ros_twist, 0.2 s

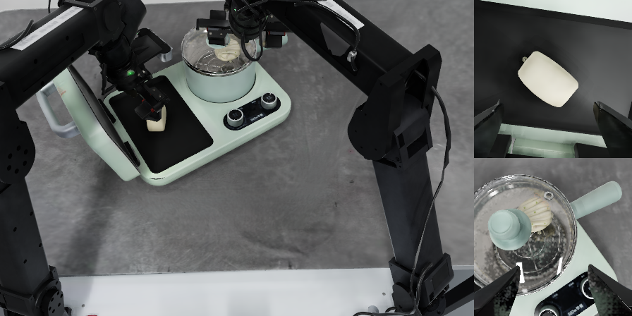R 454 -44 205, 52 3 -86, -5 -100 -7, 57. L 378 155 121, 11 -12 -99, -78 -62 -1, 76. Camera -158 -13 752, 54 -1 -84, -4 -100 -1

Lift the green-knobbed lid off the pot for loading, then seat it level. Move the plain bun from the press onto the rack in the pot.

right_twist: {linear: {x: 0.062, y: 0.056, z: 0.011}, angular: {x: -0.03, y: -0.29, z: 0.50}}
right_gripper: {position: 0.057}
left_twist: {linear: {x: 0.002, y: -0.012, z: 0.001}, angular: {x: -0.06, y: -0.08, z: 0.68}}
left_gripper: {position: 0.073}
